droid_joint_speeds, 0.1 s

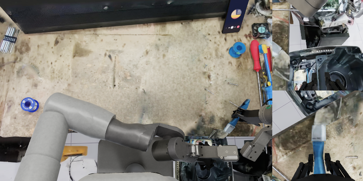R joints 110 105 -118 -123 -16 -46 70, 255 -365 58, 8 17 -98, 41 89 19, 24. L joints -62 -1 94 -108 -89 46 26, 121 -267 50, -13 -69 -71, -99 5 14, 16. Camera 163 -5 866, 23 0 -97, -1 -100 0

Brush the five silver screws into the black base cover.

[0.00, 0.00, 0.02, 0.00, 0.02, 0.00, 0.01, 1.00, 0.00, 0.00, 0.00, 0.00, 0.00, 0.00, 0.00, 1.00]
